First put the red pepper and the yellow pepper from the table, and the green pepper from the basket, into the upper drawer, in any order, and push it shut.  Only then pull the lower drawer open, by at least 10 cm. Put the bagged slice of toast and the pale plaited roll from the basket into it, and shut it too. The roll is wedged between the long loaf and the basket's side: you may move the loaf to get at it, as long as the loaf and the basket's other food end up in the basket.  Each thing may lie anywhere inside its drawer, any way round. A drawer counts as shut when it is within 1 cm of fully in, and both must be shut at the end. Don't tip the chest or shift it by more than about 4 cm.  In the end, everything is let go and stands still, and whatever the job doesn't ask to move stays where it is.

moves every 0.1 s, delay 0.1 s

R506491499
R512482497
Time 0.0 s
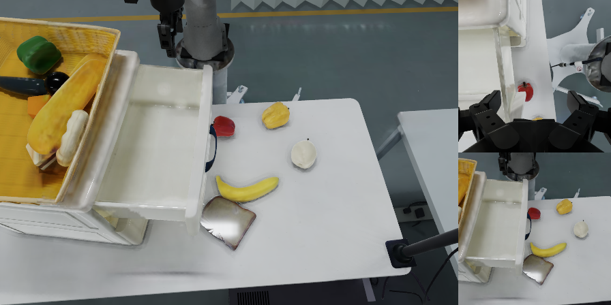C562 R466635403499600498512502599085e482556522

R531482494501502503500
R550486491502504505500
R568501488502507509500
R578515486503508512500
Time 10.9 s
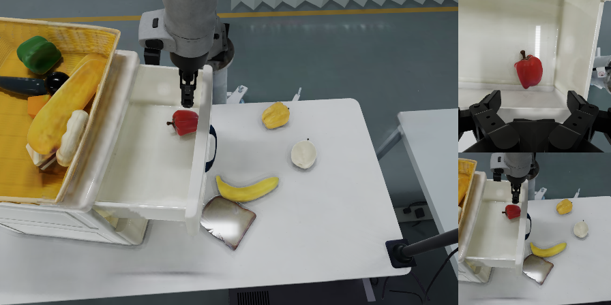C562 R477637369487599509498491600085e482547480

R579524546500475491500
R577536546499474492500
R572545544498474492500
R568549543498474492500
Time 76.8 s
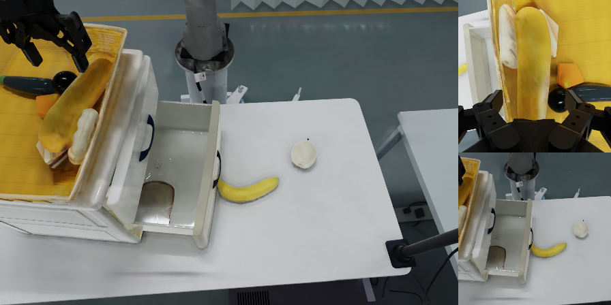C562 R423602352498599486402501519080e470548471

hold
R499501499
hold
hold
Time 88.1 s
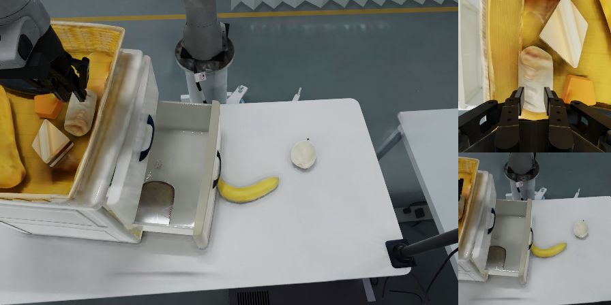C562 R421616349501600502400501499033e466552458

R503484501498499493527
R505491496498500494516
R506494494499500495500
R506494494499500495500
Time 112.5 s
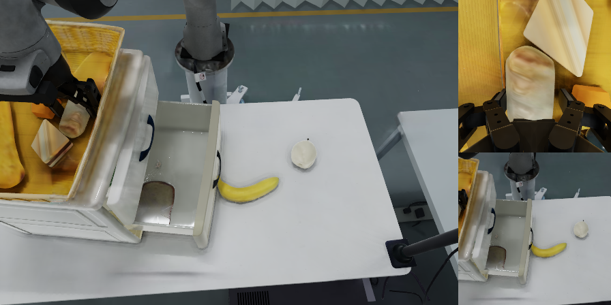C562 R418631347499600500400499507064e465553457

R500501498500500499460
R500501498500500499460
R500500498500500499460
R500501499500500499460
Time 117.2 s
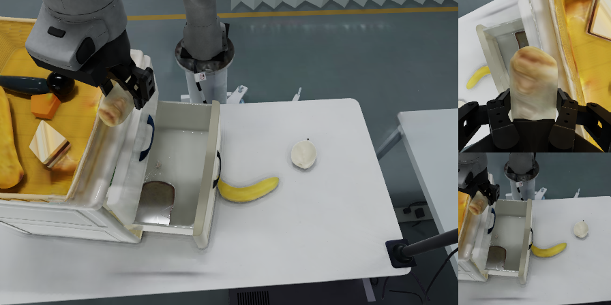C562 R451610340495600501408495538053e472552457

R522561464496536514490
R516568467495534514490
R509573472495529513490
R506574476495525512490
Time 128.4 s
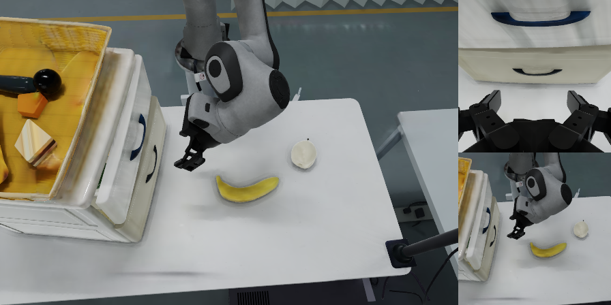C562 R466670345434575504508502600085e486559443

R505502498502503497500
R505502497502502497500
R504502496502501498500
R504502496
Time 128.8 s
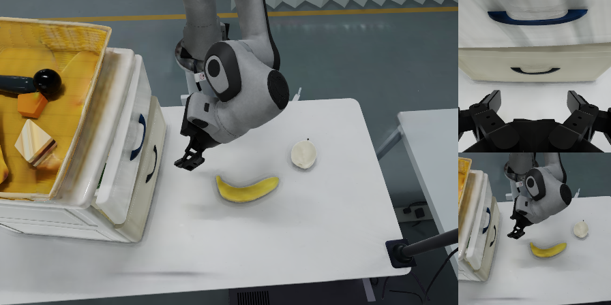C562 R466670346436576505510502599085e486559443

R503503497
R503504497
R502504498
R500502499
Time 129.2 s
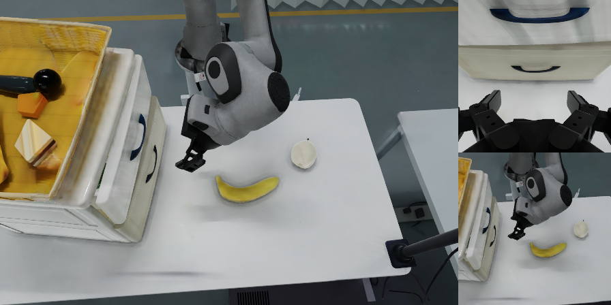C562 R467670345436577506510500599085e487560442

hold
R499499501
R499498501
R500498501
R500498501
R500498501
R500498501
R500499502
R500498502
R500499502
R500499502
R500499501
R500499501
R500499502
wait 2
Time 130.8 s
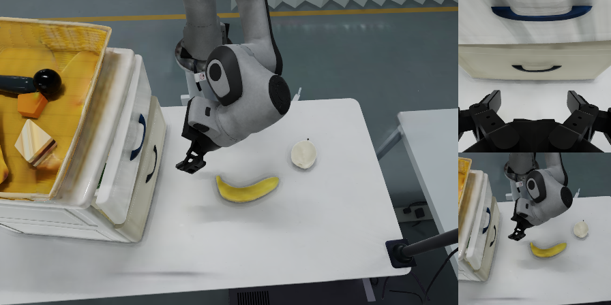C562 R467670344436576507510500599085e487560441

hold
hold
R500501502
hold
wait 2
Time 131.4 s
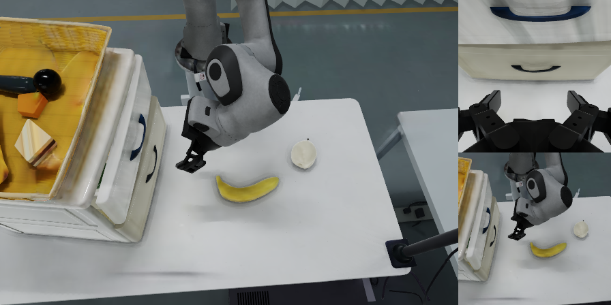C562 R467670345436576507510500599085e487560441

hold
hold
hold
hold
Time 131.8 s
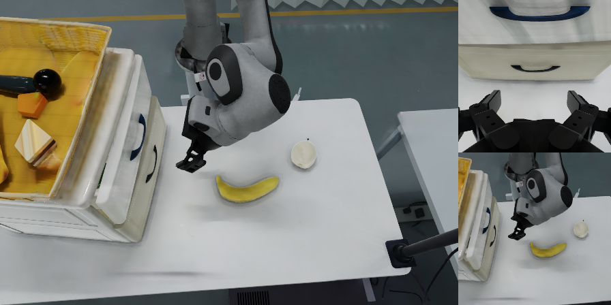C562 R467670345436576507510500599085e487560442

done
